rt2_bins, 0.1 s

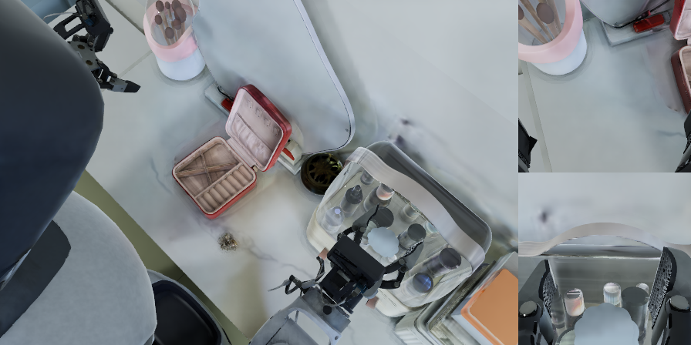R 424 -243 334, 98 3 19, 3 -100 0, 75. L 353 341 225, 78 -23 -58, -27 -96 1, 121. Camera 149 -224 1021, 26 25 -93, 70 -71 0

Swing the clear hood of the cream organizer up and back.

0 132 128 129 128 128 128 97 128 128 128 128 128 128 0
